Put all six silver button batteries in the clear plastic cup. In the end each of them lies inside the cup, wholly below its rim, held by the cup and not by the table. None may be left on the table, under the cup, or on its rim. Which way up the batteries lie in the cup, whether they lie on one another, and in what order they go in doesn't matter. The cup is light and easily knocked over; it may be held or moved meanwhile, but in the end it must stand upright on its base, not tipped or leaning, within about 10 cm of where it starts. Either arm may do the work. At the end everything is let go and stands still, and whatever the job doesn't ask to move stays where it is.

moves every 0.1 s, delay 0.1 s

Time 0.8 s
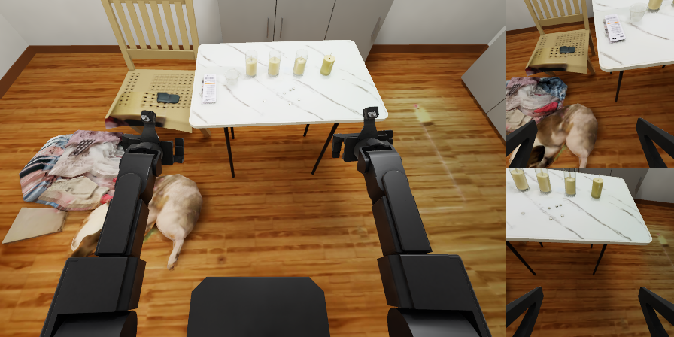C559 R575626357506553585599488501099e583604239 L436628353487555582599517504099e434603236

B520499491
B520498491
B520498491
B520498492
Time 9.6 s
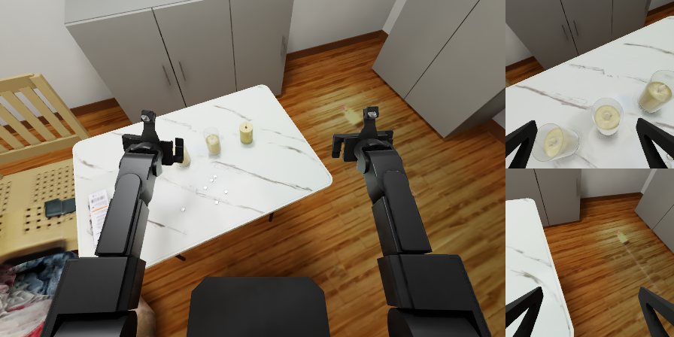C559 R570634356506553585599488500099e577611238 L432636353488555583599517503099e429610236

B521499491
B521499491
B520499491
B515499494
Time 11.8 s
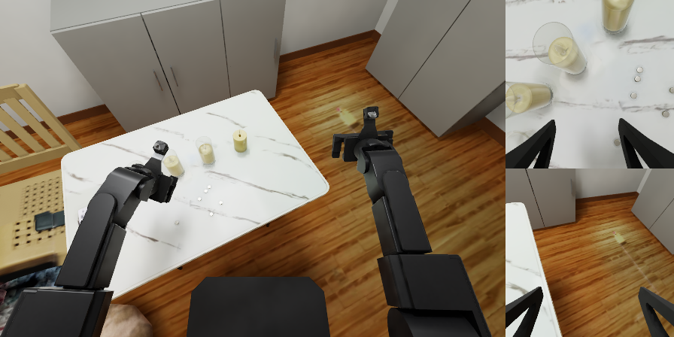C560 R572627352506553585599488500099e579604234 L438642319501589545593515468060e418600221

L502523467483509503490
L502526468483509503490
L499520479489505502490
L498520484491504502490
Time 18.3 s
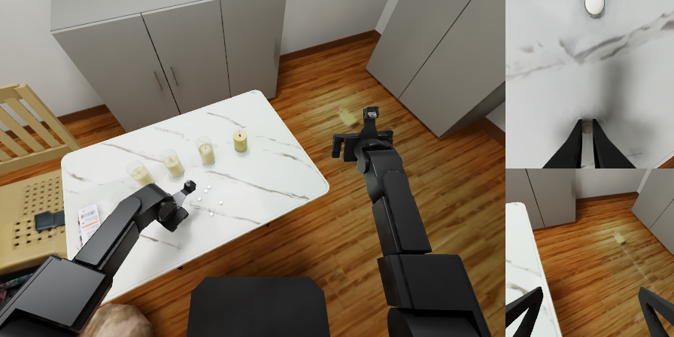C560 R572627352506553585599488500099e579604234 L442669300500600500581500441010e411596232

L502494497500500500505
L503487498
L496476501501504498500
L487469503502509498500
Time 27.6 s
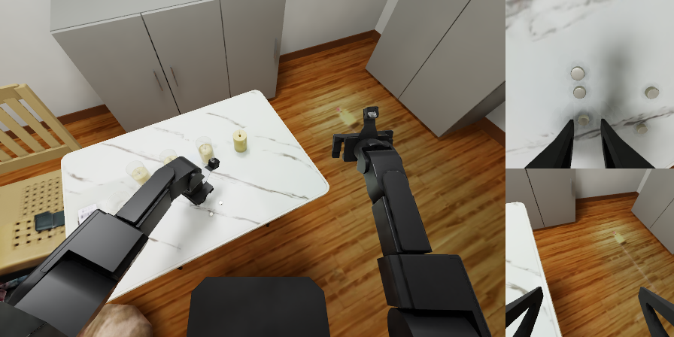C560 R572627352506553584599488500099e579604234 L458668318501600500581499441026e421596253

L498506501
L497503501500500501495
L497501500500500501495
L498501500500500501490
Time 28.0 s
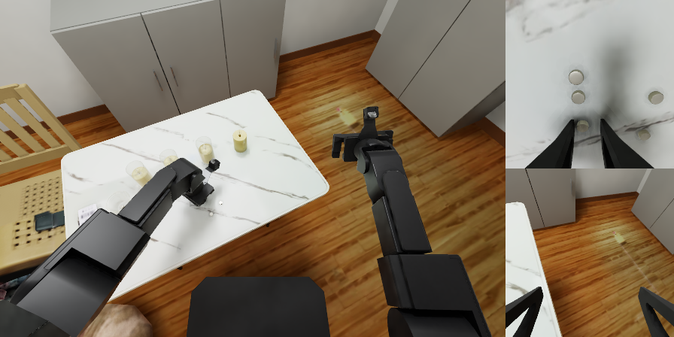C560 R572627352506553584599488500099e579604234 L458669318501600500581499442022e421596253

L498501500500500501490
L498501500500500501491
L498501500500500501493
L498501500500501501495
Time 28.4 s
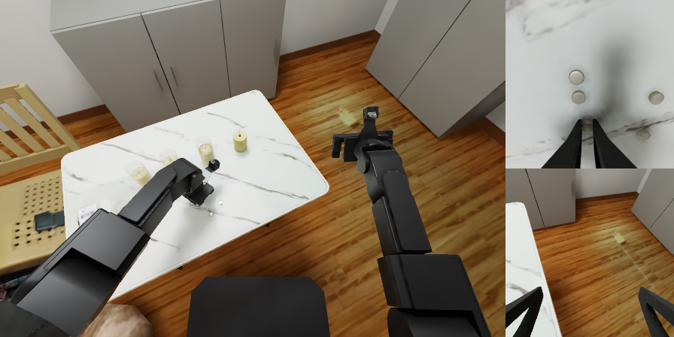C560 R572627352506553584599488500099e579604234 L458669318500600500581499442010e421596253

L498501500500500500495
L498501500500500500495
L498500500500500500495
L498494500500500501505
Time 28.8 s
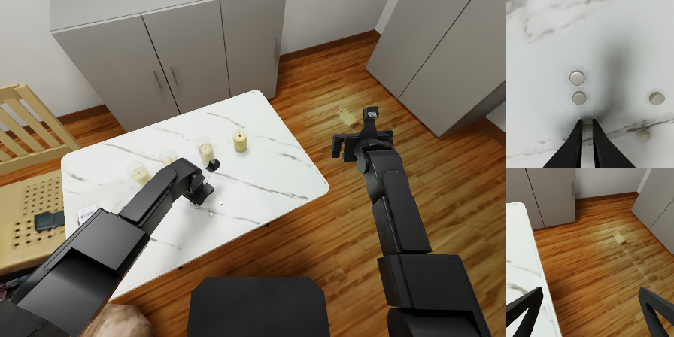C560 R572627352506553584599488500099e579604234 L458669319501600500581500442010e421596253

L498488500
L490477500501504500500
L480470499502507500500
L464473498503507502500
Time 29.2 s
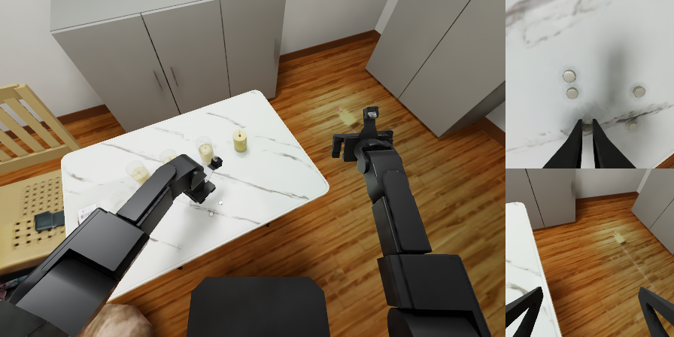C560 R572627352506553584599488500099e579604234 L458662319501600500577499436010e418594253

L456480496503507503500e459479493
L457485493502507502500e461478493
L467491493501506503500
L471492495501505502500
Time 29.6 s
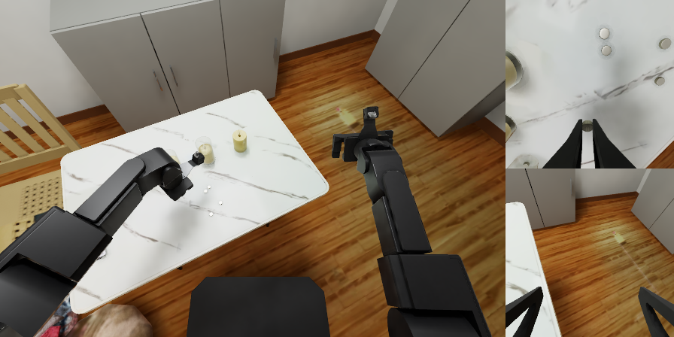C560 R572627352506553585599488500099e579604234 L442655318498600503572504430010e406587251

L468492494501507501500
L459490494501507502500
L462493494501504503500
L466495495501505503500e477480497
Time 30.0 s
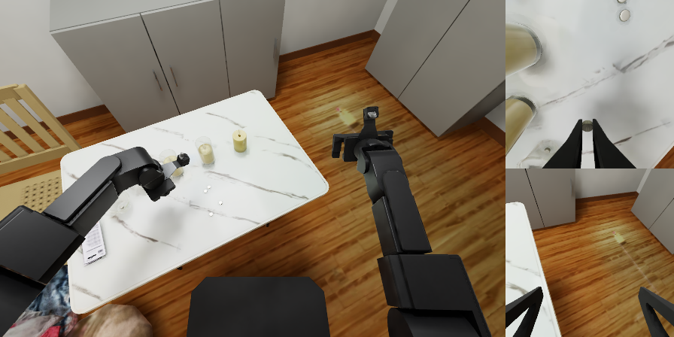C560 R572627352506553585599488500099e579604234 L431653317497600505565506424010e397582249

L466495494501508502500e477478497
L456494493500508503500
L462492499501504503500
L463496499501504504500
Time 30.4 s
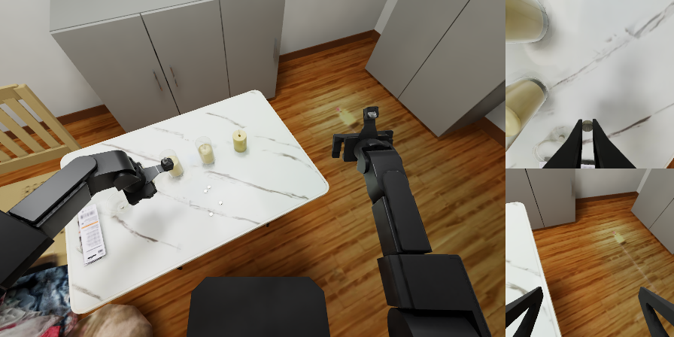C560 R572627352506553584599488500099e579604234 L423652315499600507557506418010e391575248

L463499496501507503500
L455498495501505504500
L458496497501503504500
L468499497500503503500
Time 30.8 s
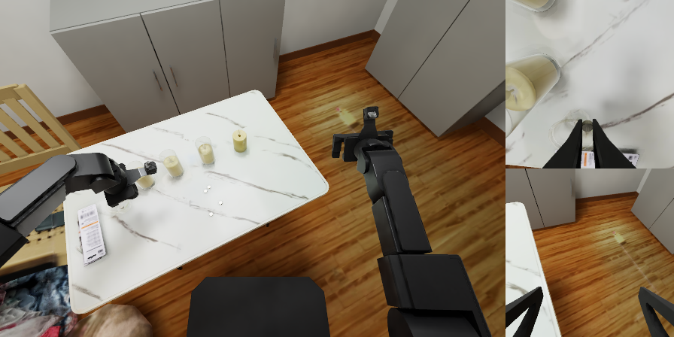C560 R572627352506553584599488500099e579604234 L409651314497600510549510413010e386569247

L475501498500503502500
L475502497500503502500
L475500498500502503500
L478499498500501503500
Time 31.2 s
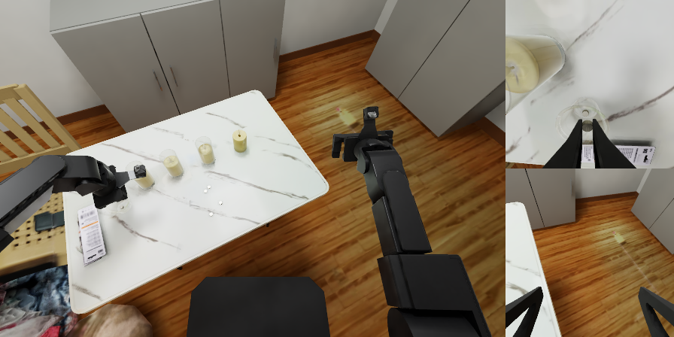C560 R572627352506553584599488500099e579604234 L404653314498599511544510411010e384567247

L483499499
L485501498499501502500
L485502498
L486503499500501502500
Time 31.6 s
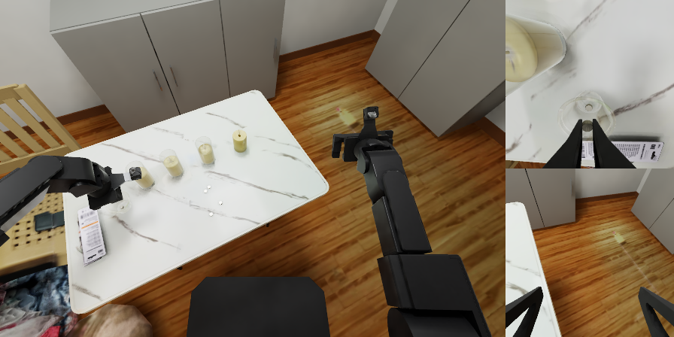C560 R572627352506553584599488500099e579604234 L401654314497599511542511410010e383566247

L487503498
L489501498
L490499499
L492498500
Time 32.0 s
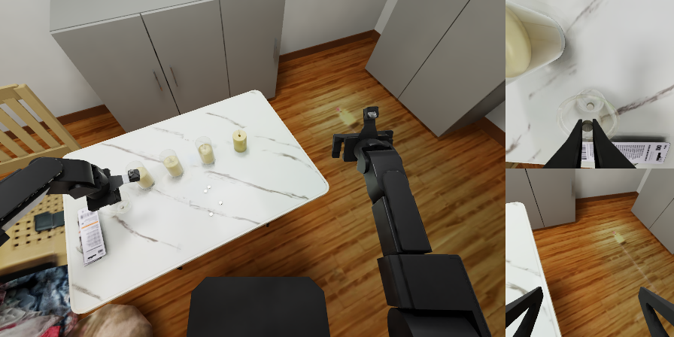C560 R572627352506553584599488500099e579604234 L399656313497599511541511410010e383565248

L493497499
L493497499
L493497499
L493497499
L493497499
L494498500
L497499500
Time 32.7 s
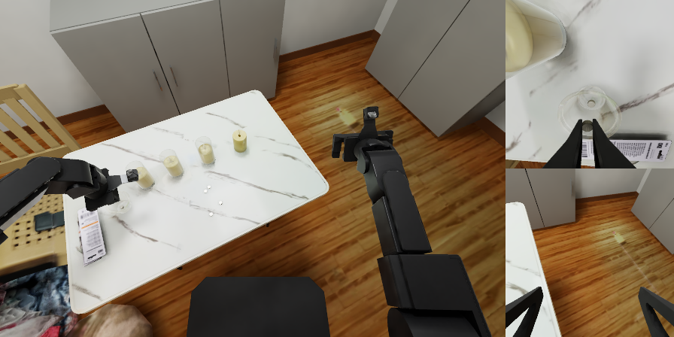C560 R572627352506553584599488500099e579604234 L398655313496599511541511410010e383565248

hold
hold
L498506500
L498512500
L500517498
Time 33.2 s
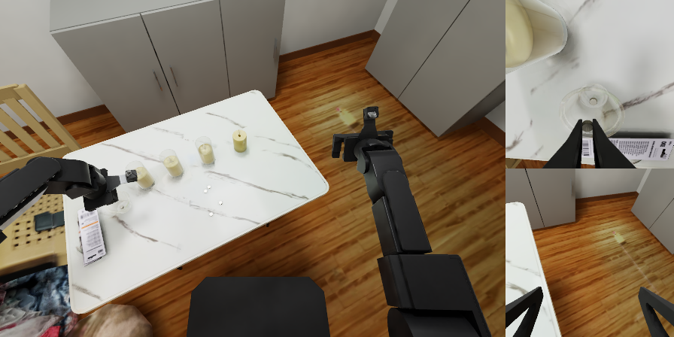C560 R572627352506553584599488500099e579604234 L396657313495599511541512409010e383565248

L503519499
L508517500
L508512500
L505507501500500500514
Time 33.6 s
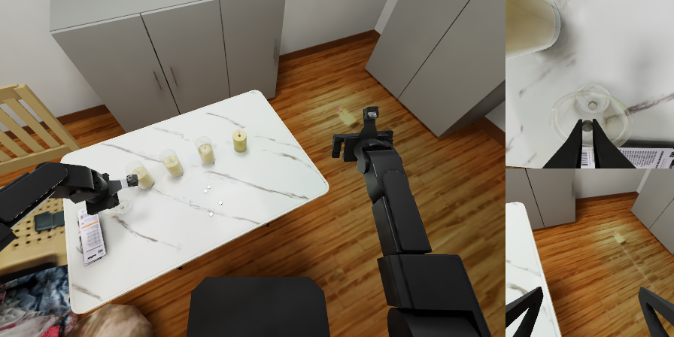C560 R572627352506553584599488500099e579604234 L395662312495599511541512410010e384567250

L504504501500500500507
L507503501
L507502501
L507502501
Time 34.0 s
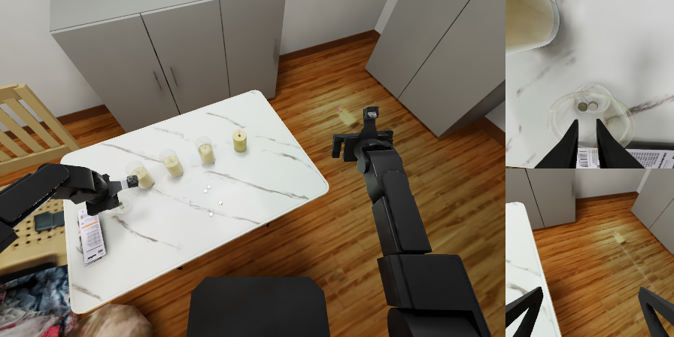C560 R572627352506553584599488500099e579604234 L395662312494599511541512410017e385567250

L507502501
L508493501
L508485501
L515475504
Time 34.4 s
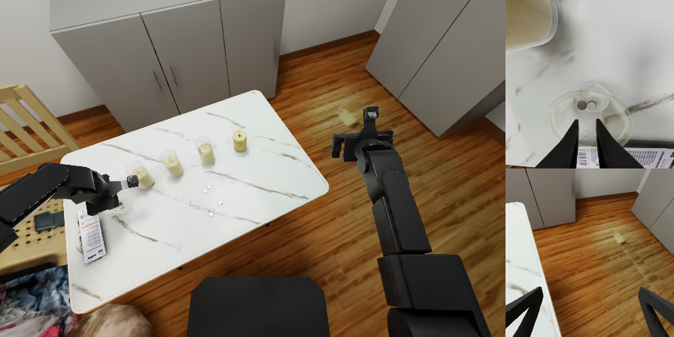C560 R572627352506553584599488500099e579604234 L396661312494599510541511410017e385567250

L518471504
L525478505501498498511
L535489502500495497511
L539496501499493497508
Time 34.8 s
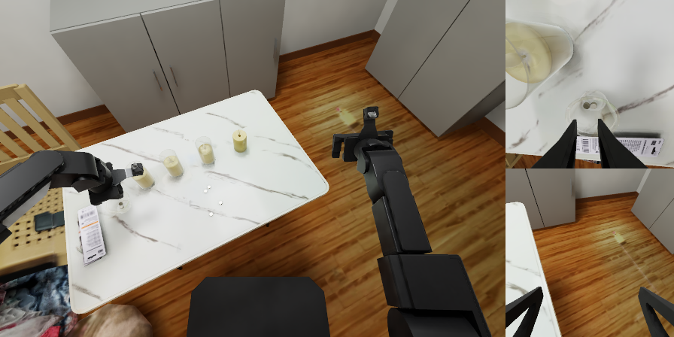C560 R572627352506553584599488500099e579604234 L403650316492599510546512412026e384567249

L535501499499497496500
L535503500499497496500
L533503500498492498500
L544504502499492496500
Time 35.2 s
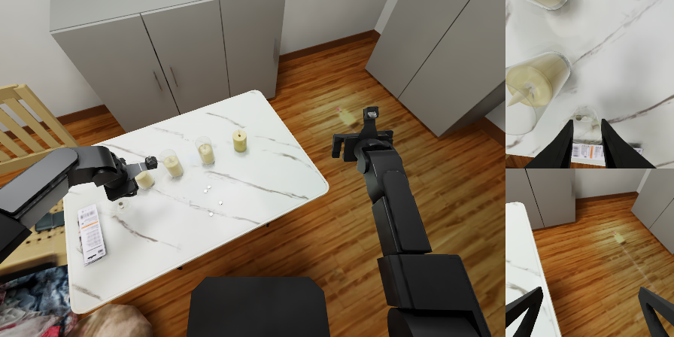C560 R572627352506553585599488500099e579604234 L413650318492599508554511416027e388571250

L537505499499497495500
L532506498499497496500
L531507499498493498500
L542508501498492496500
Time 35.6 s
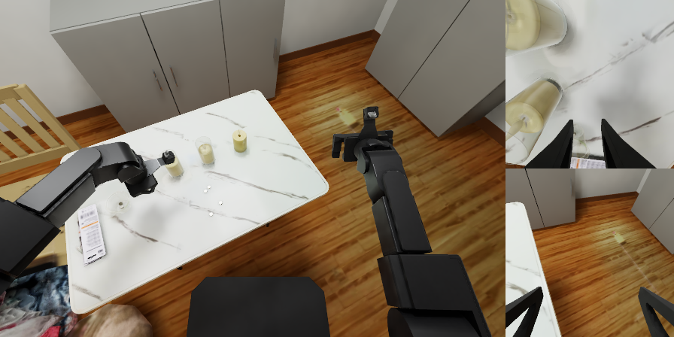C560 R572627352506553585599488500099e579604234 L425651320493600507560510421027e395577252

L536507499498496495500
L530507500499496496500
L528508502498492498500
L538510503498492497500
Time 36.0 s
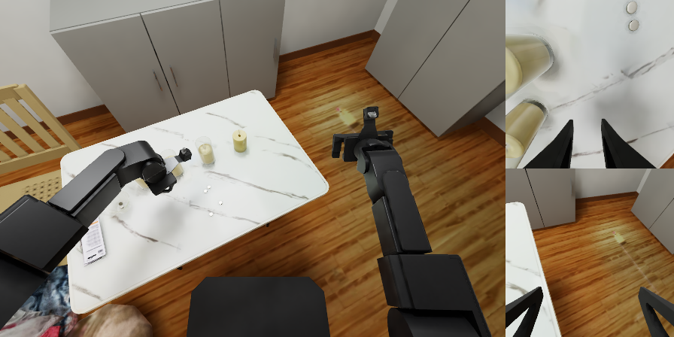C560 R572627352506553585599488500099e579604234 L437653322495600505567506426027e402583254

L532509501499496497500
L526509501498495498500
L524513503498492499500
L531514504498493498500
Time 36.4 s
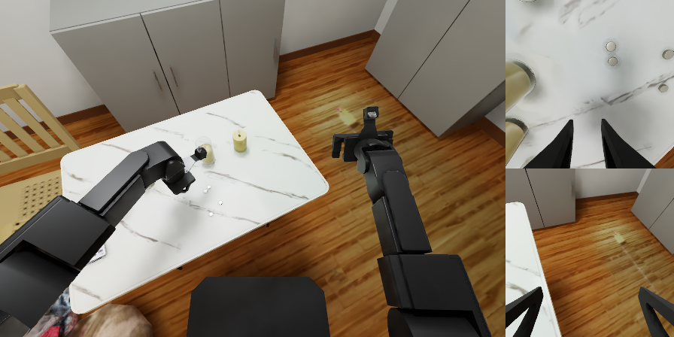C560 R572627352506553584599488500099e579604234 L447656323497600503572504431027e409588256

L530509504499496497500e518505511
L519508505499496499500e512501511
L512510503499496500500
L511512500498496499500
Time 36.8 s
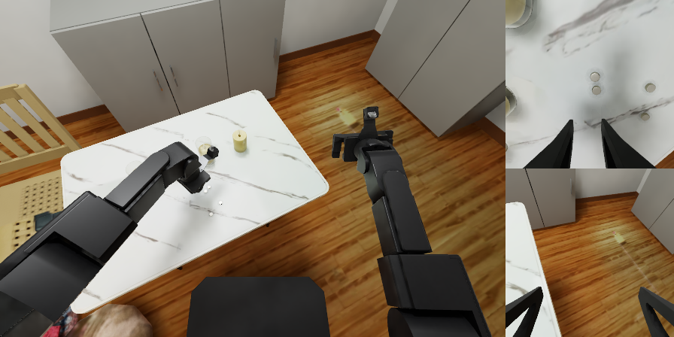C560 R572627352506553584599488500099e579604234 L456660325499600502577502436027e416590260

L516511498498498498500
L512508500
L508505501500498500500
L507505502
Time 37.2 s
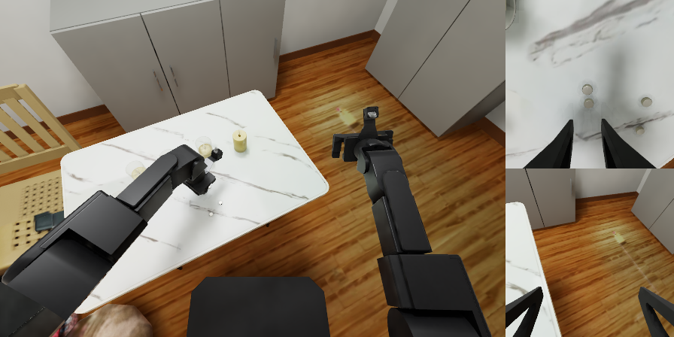C560 R572627352506553584599488500099e579604234 L459664325499600500580501440027e420591261

L508507500499499499500
L506508500499498499500
L505507500
L505505500e501498505
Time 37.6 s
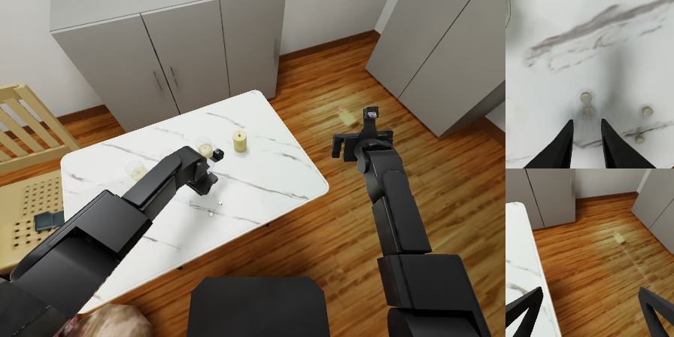C560 R572627352506553584599488500099e579604234 L460666325500600500581500441027e421592262

L505502500e500497505
L502500500
hold
hold
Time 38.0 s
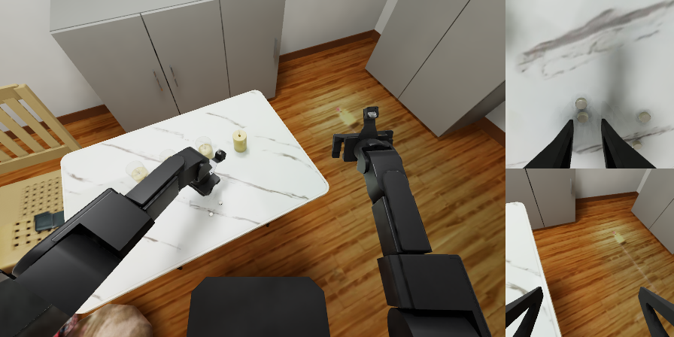C560 R572627352506553584599488500099e579604234 L462667325500600500581500441027e422591263

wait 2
L500501500
L497503500
L496505500
L496506500
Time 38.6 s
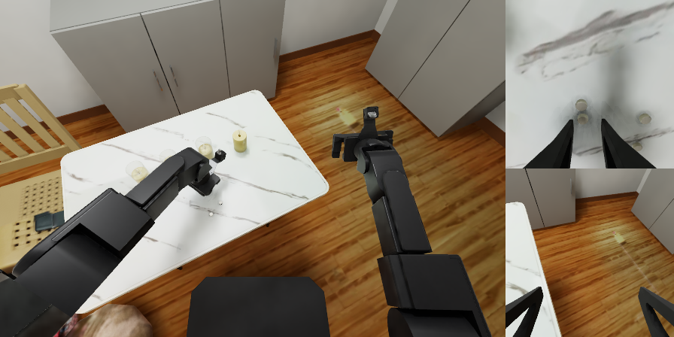C560 R572627352506553584599488500099e579604234 L462668325500600500581500441027e422591263

L498506500
L498505500
L499503500499500500495
L499501500500500500495
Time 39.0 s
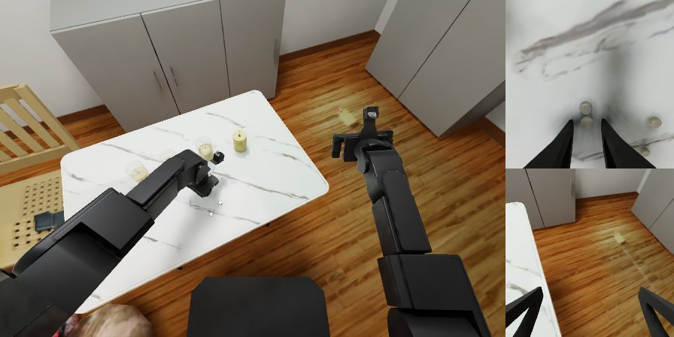C560 R572627352506553584599488500099e579604234 L460669325500600500581500441026e422591263

L499500501500500500490
L499500500500500501490
L500500500500500501490
L500500500500500500493
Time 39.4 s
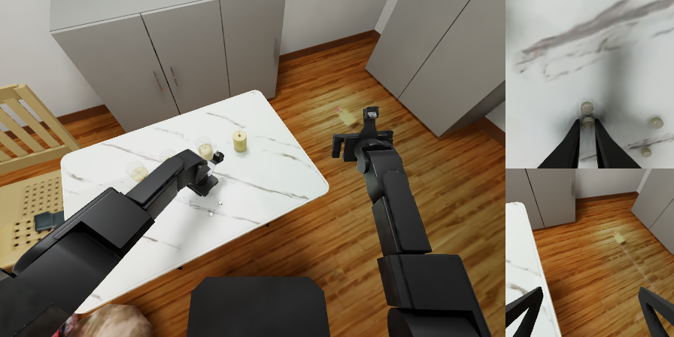C560 R572627352506553584599488500099e579604234 L460669325500600500581500441013e422591263

L500500500500500500495
L499500500500500500495
L499500500500500500495
L499500500500500500495
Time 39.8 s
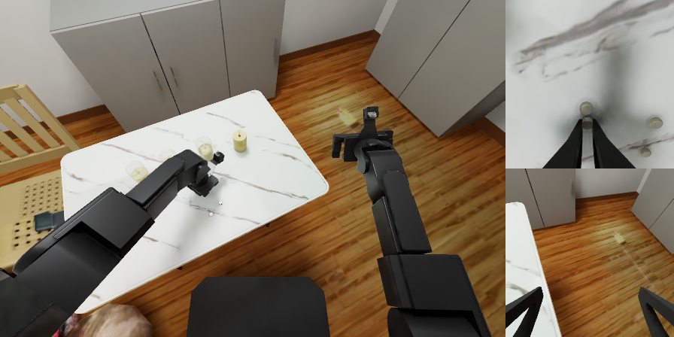C560 R572627352506553584599488500099e579604234 L460670325500600500581500441009e422591264

L500493500500500500505
L499487500
L495477500501503499500
L484472498502505499500
